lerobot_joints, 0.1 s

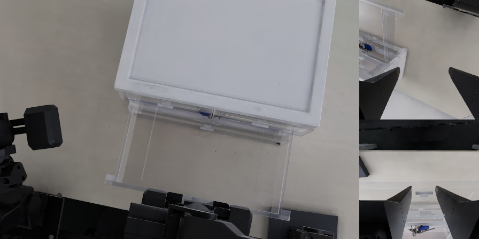R joints 86 83 59 -66 12 -90, 52 -49 112, 22 0 -98, 6 100 1, 39. L joints -3 49 60 -85 12 161, 142 242 223, 27 -23 -93, -21 94 -29, 86. Camera 68 -18 869, 19 3 -98, 14 -99 0
{"right_j1.pos": 86.4, "right_j2.pos": 82.6, "right_j3.pos": 59.3, "right_j4.pos": -65.9, "right_j5.pos": 12.4, "right_j6.pos": -90.0, "right_grip.pos": 45, "left_j1.pos": -2.9, "left_j2.pos": 48.8, "left_j3.pos": 60.4, "left_j4.pos": -84.6, "left_j5.pos": 12.2, "left_j6.pos": 161.1, "left_grip.pos": 100}

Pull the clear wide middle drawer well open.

{"right_j1.pos": 86.4, "right_j2.pos": 82.3, "right_j3.pos": 60.3, "right_j4.pos": -67.0, "right_j5.pos": 12.3, "right_j6.pos": -90.1, "right_grip.pos": 46, "left_j1.pos": -2.9, "left_j2.pos": 48.8, "left_j3.pos": 60.4, "left_j4.pos": -84.6, "left_j5.pos": 12.2, "left_j6.pos": 161.1, "left_grip.pos": 100}
